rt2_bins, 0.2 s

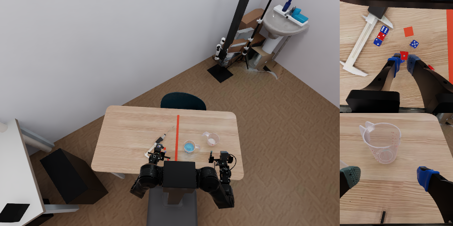R 238 -304 101, 87 3 -49, 3 -100 1, 95. L 222 123 52, 44 -11 -89, -19 -98 2, 13. Camera -121 39 1347, 47 2 -88, 5 -100 0

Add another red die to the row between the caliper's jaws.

0 128 128 128 128 128 128 1 127 144 126 128 130 99 234
